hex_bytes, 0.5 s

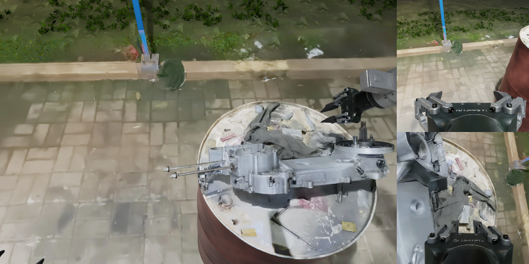R 362 618 500, -29 89 36, 8 -35 93, 28. L -413 695 143, 16 59 79, 98 -2 -19, 102. Camera 834, 0 81 58, 100 0 0

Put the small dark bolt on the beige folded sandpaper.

A918DF9D28DC758744BC1800800800800800800000
